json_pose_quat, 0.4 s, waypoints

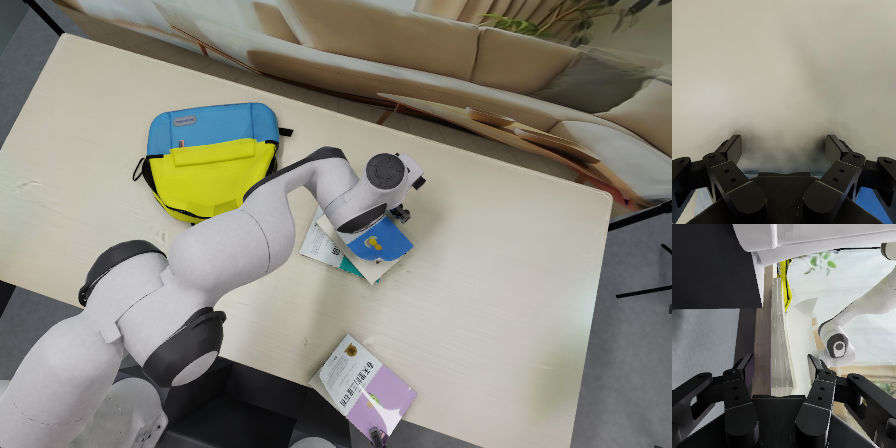R 119 -328 10, 80 60 2, -1 -3 100, 54. L 651 -217 8, 15 -9 -98, -52 -86 0, 85. Camera 324 -178 1003, 23 7 -97, 28 -96 0
{"right": {"position": [0.119, -0.328, 0.010], "rotation": [0.314, 0.320, 0.621, 0.643], "gripper": 0.054}, "left": {"position": [0.651, -0.217, 0.008], "rotation": [0.023, 0.960, -0.267, 0.086], "gripper": 0.085}}

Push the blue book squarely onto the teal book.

{"right": {"position": [0.119, -0.329, 0.011], "gripper": 0.000}, "left": {"position": [0.635, -0.192, 0.015], "rotation": [0.017, 0.976, -0.204, 0.080]}}
